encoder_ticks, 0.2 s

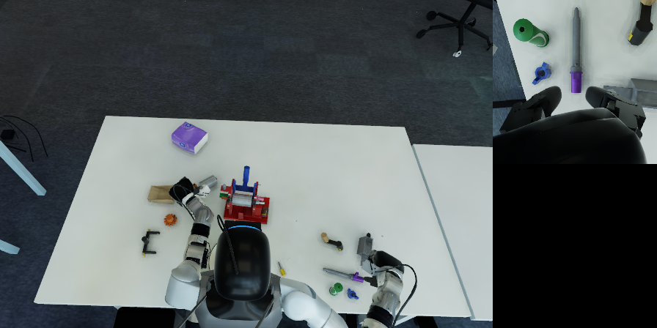R joints 51 -60 -49 -2 -7 -5 26, 111 -405 73, -6 28 -96, 96 -25 -14, 29, tips -14 66 129, -15 103 127, -50 43 60. L joints -45 3 5 32 73 49 -1, 408 198 23, 37 -10 -93, 80 54 26, 18, tips 5 69 123, 8 94 129, 45 40 55. Camera -152 3 1053, 56 -1 -83, 2 -100 3
2624,1367,1493,2026,1971,1994,2344,29,-14,66,129,-15,103,127,-50,43,60,1539,2077,2106,2417,2881,2600,2033,18,5,69,123,8,94,129,45,40,55

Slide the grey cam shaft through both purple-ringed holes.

2635,1369,1487,2022,1962,2005,2344,35,-14,66,129,-15,103,127,-50,43,60,1539,2087,2090,2381,2900,2619,1983,0,5,69,123,8,94,129,45,40,55
